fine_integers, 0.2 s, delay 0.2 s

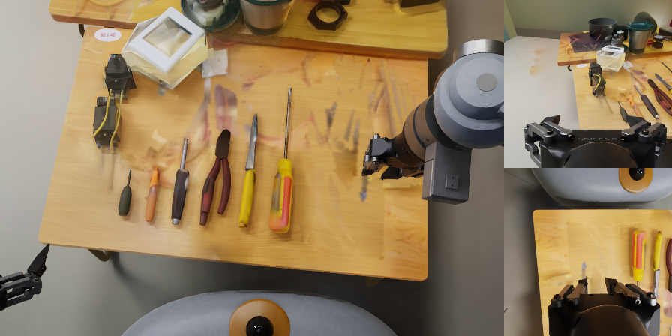R 396 -175 112, 8 18 -98, 12 97 19, 28. L 304 329 153, 79 -21 -57, -27 -96 -3, 102. Camera 98 10 979, 34 -1 -94, -2 -100 0
39640,-17524,11158,2014,30527,2794,2791,30429,32889,15318,26703,-3911,14009,10180

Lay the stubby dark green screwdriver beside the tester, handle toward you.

done
